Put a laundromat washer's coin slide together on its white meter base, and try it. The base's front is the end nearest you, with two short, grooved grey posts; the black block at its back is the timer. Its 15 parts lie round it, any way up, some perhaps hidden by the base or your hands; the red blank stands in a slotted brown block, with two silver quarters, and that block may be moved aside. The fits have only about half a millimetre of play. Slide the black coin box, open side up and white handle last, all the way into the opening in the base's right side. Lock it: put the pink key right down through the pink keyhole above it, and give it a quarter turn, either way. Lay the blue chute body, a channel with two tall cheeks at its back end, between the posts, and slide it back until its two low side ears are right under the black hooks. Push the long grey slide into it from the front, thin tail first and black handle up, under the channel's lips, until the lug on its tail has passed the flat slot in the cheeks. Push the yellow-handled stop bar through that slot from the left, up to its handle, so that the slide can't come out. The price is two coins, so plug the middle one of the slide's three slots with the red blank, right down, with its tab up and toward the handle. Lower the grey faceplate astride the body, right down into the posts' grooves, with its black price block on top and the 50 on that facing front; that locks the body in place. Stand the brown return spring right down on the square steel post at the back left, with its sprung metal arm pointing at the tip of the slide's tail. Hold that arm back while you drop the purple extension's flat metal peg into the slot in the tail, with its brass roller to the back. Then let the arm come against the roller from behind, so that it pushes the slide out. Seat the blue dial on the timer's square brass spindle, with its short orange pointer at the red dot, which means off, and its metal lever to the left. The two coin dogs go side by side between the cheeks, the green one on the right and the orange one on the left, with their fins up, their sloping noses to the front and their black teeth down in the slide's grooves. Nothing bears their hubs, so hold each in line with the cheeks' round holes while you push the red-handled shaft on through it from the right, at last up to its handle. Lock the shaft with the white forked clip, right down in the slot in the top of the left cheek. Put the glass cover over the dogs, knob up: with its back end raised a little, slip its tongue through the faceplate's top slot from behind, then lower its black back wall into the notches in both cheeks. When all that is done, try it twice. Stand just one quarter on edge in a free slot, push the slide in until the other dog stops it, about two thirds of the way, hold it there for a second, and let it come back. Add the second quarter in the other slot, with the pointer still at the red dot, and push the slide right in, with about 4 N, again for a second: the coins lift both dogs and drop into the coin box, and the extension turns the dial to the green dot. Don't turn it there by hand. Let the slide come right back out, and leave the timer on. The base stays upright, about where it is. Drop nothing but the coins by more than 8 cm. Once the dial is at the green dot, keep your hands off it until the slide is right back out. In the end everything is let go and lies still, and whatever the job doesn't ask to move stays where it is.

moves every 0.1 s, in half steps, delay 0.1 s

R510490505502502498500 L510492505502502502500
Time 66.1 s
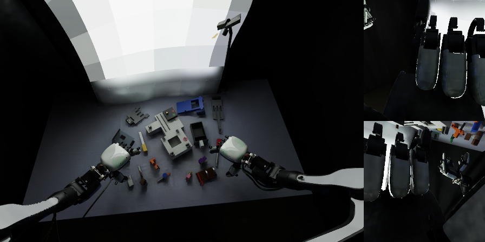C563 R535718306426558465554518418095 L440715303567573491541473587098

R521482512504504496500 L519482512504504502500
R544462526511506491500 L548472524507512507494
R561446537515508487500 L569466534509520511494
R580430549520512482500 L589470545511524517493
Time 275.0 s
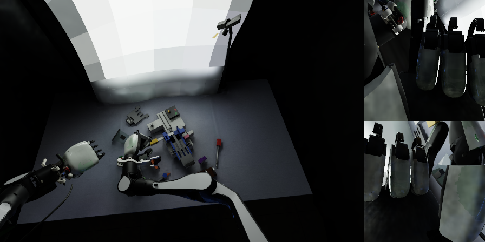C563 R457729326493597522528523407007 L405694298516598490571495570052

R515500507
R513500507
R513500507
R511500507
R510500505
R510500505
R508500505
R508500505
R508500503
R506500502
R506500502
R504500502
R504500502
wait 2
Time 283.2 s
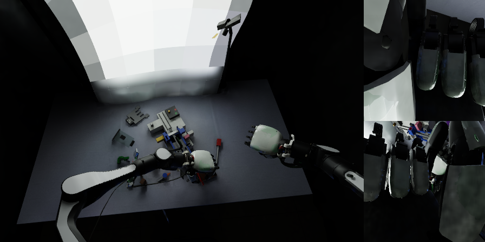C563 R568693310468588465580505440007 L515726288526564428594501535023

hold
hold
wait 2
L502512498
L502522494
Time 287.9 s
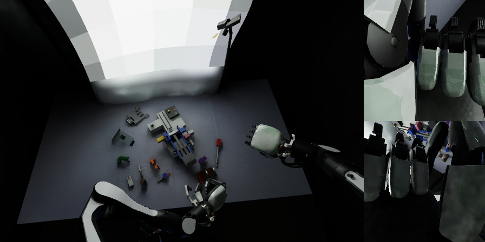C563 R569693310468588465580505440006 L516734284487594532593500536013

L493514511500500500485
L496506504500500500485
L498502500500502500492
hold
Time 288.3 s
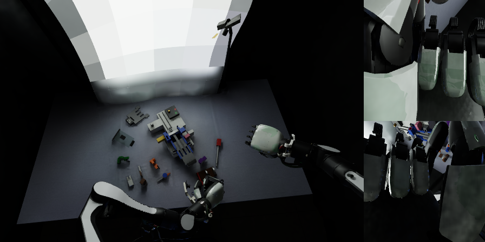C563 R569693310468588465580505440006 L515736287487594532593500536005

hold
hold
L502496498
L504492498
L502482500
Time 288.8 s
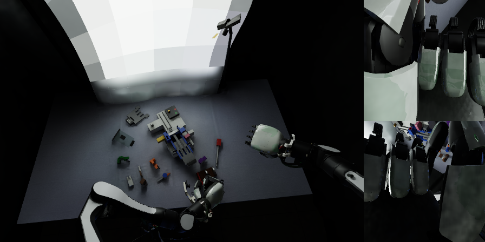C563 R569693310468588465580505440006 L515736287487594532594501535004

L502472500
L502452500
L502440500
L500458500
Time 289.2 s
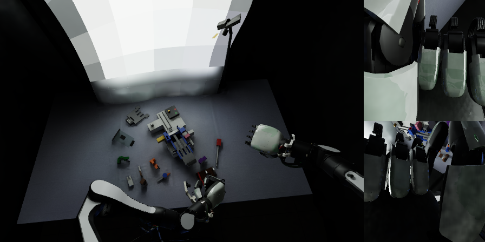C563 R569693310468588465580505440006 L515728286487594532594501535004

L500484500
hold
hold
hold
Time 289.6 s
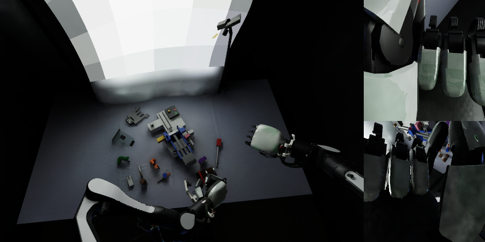C563 R569693310468588465580505440006 L516726286488594532594500535004

hold
L495480508
L491462513502498500500
L486430529502494498500
L479412536500494498500
L467412553500490498500
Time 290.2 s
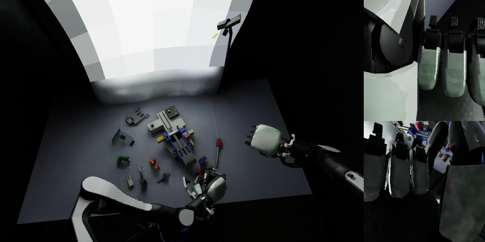C563 R569693310468588465580505440006 L514718290487594532593501537004

L459420563498488500500
L454460566498486502500
L456492569498486500500
L461512557498488500500
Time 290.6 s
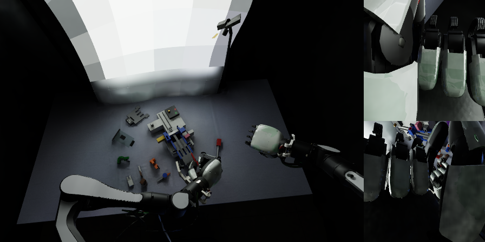C563 R569693310468588465580505440006 L506705303484594530590501544004

L470530546498492500500
L479542538500494502500
L484546529
L490536521500498500500
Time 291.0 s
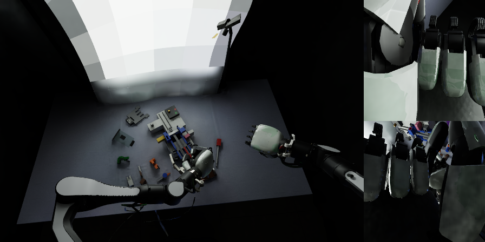C563 R569693310468588465580505440006 L501711310482594528587502549004

L497528514
L499524510
L500522506500500500500
L500518504
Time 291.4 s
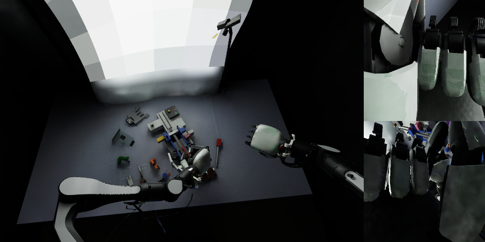C563 R569693310468588465580505440006 L499718313482594528587502550004

L502514504
L502514504
L502514504
L502514504500500500500
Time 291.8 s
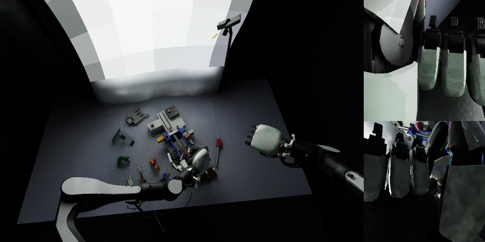C563 R569693310468588465580505440006 L499720314482594528586502550004

L502508502
L502502500
L504500500
L504500500
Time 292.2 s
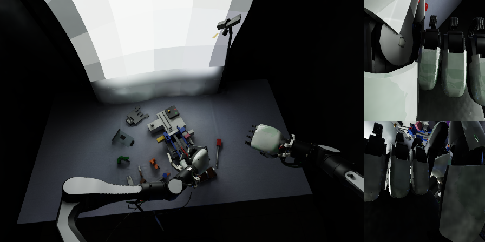C563 R569693310468588465580505440006 L499721314482594528586502550004

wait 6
L502498500
L502496502
L504498502
L506498502502498502500
L504498502
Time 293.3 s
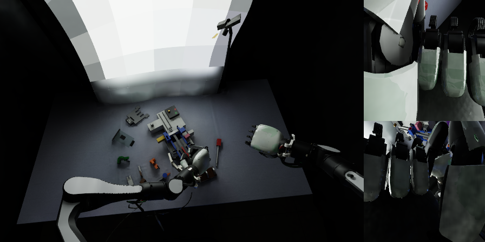C563 R569693310468588465580505440006 L499721314481594528586502550004

L504498500
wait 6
L496502496
L495504494500502500500
L496506496
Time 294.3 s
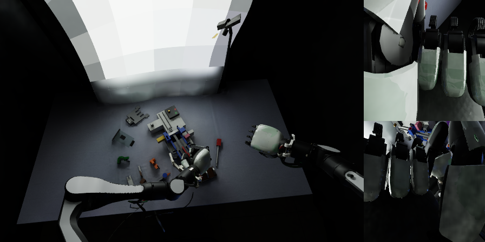C563 R569693310468588465580505440006 L500721314481594528586502551004

L498508498
L500508500
L502508498
L500510498
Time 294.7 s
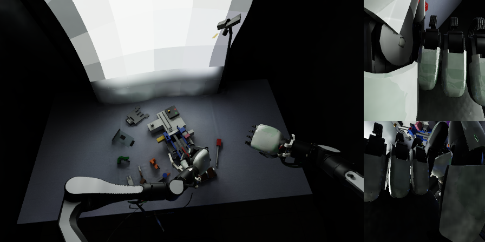C563 R569693310468588465580505440006 L499722314481594529586502550004

L502512496
L500510498
L500506498
L498504498
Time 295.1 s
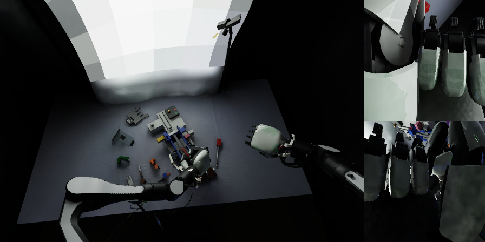C563 R569693310468588465580505440006 L500723314481594529586502550004

hold
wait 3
L500504498
L500506498
L500510500
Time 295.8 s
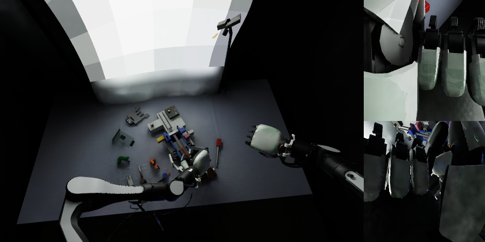C563 R569693310468588465580505440006 L500724314481594529587502550004

L500512500
L500508500
L498504500
L498504500
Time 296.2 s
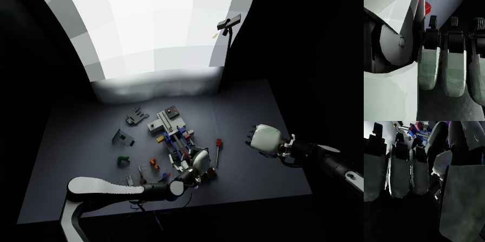C563 R569693310468588465580505440006 L500725314481594529587502550004

L498504500
L498504500
L498504500
L498504500
L498504500
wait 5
L500502500498500502520
L500502500498500502520
L500502500498500500512
L502496500502500500509
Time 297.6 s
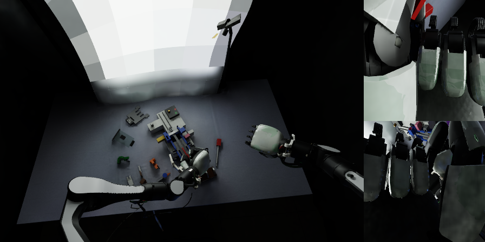C563 R569693310468588465580505440006 L500726314481594528587503550011

L500496498502500500507
L502498498500500500506
L500498498500500500505
L500498498500500500505
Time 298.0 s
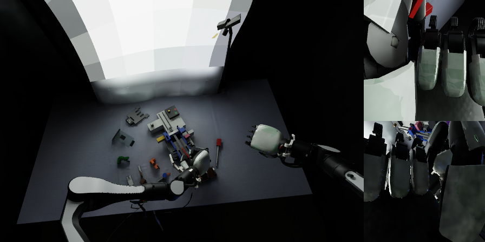C563 R569693310468588465580505440006 L500725314481594529587503550013

L504494498
L508490499502502498500
L512480495
L517472491
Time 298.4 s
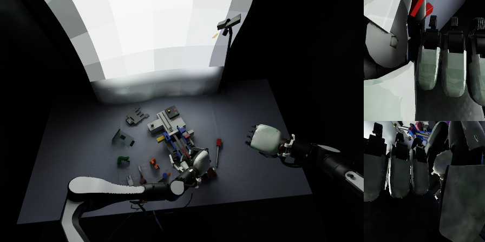C563 R569693310468588465580505440006 L500725313481594527587503550014

L527454484
L536440479
L529456484
L519480492
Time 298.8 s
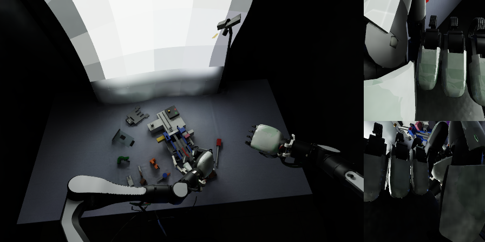C563 R569693310468588465580505440006 L505717309482594528587502549014

L506494499
L502494504
L502494504
L502496504
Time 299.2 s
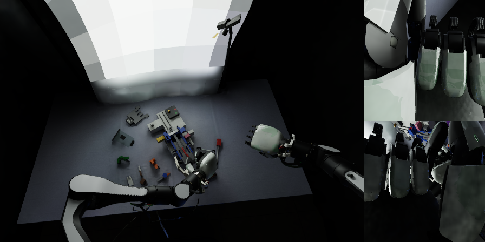C563 R569693310468588465580505440006 L505717309482594528587502549014

hold
R485516509504494498500 L491492517500500498500
R470534518508488499500 L477488532500498496500
R456548526510484497514 L462482549501498492500
R450558528510482495514 L453478554501500490500
R450556528510482497509 L453476554503500492500
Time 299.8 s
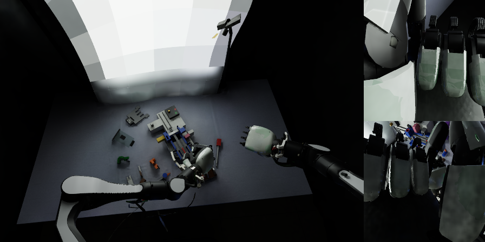C563 R565699314475591468585505447009 L502715314486595528587499549014

R448558526508480497517 L448474552501500492500
R448562528508478495516 L442474547499500492500
R443564529510478495513 L436470549499500492500
R456546518506486497509 L449478538
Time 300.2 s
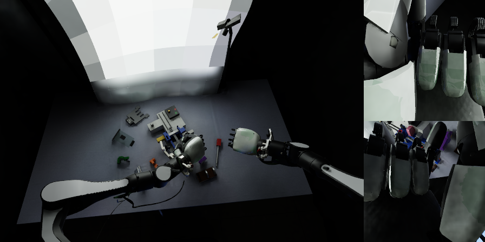C563 R556711321484595475592505461021 L492709324494596527588492548014

R456546516506486497512 L445480530498500496500
R456550526510482495511 L442480525495502494500
R451560530511480493509 L429474528496502496500
R458548517506486497507 L442480525
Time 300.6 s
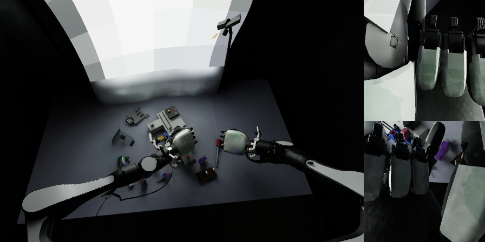C563 R549719326491598480596503472028 L483705329498597525588490547014

R456548516506486497507 L436486517496498498500
R454552524508482495506 L435488507490502497500
R449560530511478493505 L423484508490502497500
R456546518506484497505 L435486511
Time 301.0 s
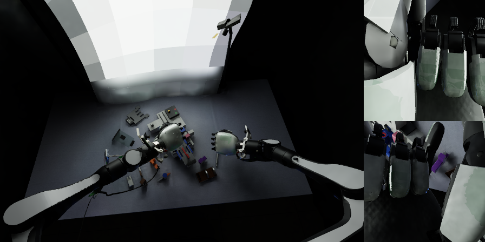C563 R543728331498599486599500483030 L472702331500598520588491546014

R473526506502494500505 L434492501492496499500
R486508499 L433498486486498497500
R496502500 L423500482486500499500
L441498491492498499500
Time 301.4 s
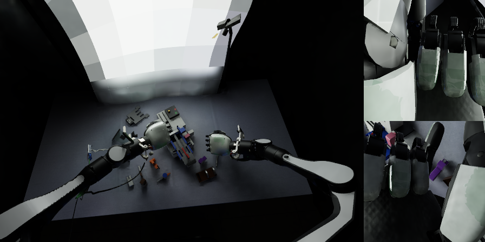C563 R539731331498599488599500486031 L460702329501599513588493547014

L443504481490498499500
L445514467484500497500
L437518459480500498500
L446512471486498499500
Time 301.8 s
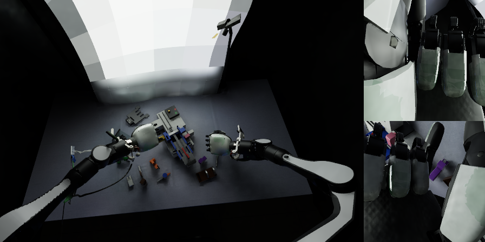C563 R539731331498599488599500486031 L451703325502600505588496547014

L448512470488496499500
L448516456482496497500
L444520445480498496500
L459512464486498497500
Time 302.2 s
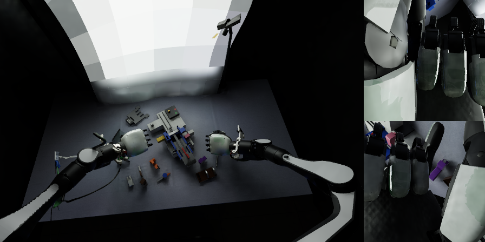C563 R539731331498599487599500486031 L442706318503600495587500549014

L459510462486496495500
L456510452487496493500
L449512440482494495500
L461506461486494495500
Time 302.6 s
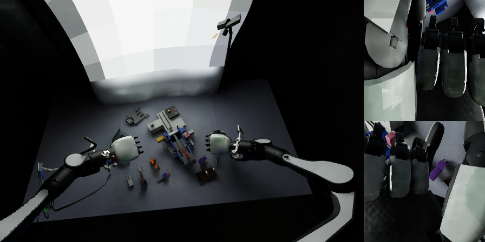C563 R539731331498599487599500486031 L433709310507599486587502550014

L463496463491494493500
L456490454491490491500
L446488447489488491500
L439474461495484494500
